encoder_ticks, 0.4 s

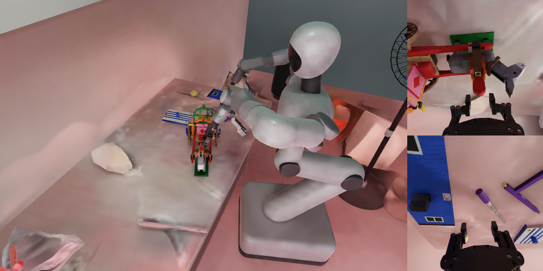R joints 103 101 -116 -110 -66 -48 34, 368 -484 89, 42 -11 -90, 22 98 -2, 44. L joints -122 30 118 -110 6 -9 -66, 442 95 205, 42 3 -91, -6 100 1, 34. Camera 349 975 1016, 8 -74 -66, -99 -11 0
3215,3202,733,801,1301,1507,2437,44,655,2389,3385,799,2114,1942,1301,34

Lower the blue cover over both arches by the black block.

3198,3276,740,833,1211,1507,2344,45,655,2389,3385,799,2114,1942,1301,34
